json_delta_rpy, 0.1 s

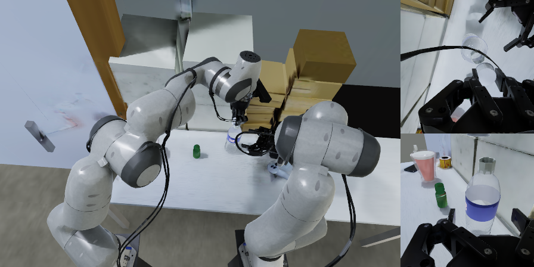R 453 -275 156, 47 82 -33, 87 -49 1, 87. L 472 -217 270, -1 -1 -100, -97 -25 1, 32. Camera -160 -24 1126, 55 -4 -83, -3 -100 2

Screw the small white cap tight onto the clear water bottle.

{"right": {"position": {"x": -0.2, "y": 0.6, "z": 0.5}, "grip": 1.00}, "left": {"position": {"x": -0.5, "y": -0.2, "z": 0.4}, "grip": 0.00}}
